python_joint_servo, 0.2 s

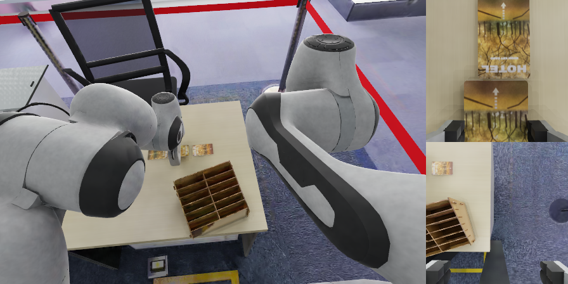R joints -1 -40 1 -153 -1 114 45, 336 -253 309, 1 -2 -100, 0 -100 2, 78. L joints -33 33 14 -117 -13 148 -54, 562 66 28, 0 1 -100, 100 -1 0, 53. Camera 34 -61 777, 59 -2 -81, -9 -100 -4
right.servo_j([-0.013, -0.699, 0.010, -2.674, -0.009, 1.989, 0.778])
right.gripper.move(0.078)
left.servo_j([-0.574, 0.572, 0.249, -2.046, -0.233, 2.585, -0.942])
left.gripper.move(0.053)

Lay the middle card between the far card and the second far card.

left.servo_j([-0.562, 0.608, 0.233, -2.014, -0.261, 2.595, -0.930])
left.gripper.move(0.051)
